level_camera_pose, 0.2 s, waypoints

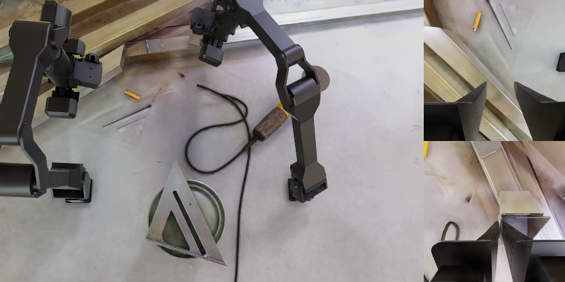R 78 879 535, -33 94 6, 20 1 98, 3. L -254 802 341, 0 100 3, -3 3 -100, 40. Camera 966, 10 96 26, 99 -11 0
R520720384467594506520501598003 L437700335500600503497503400040

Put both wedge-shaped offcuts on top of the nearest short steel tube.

R524723389466594505517500598000 L437700335500600502497502400040
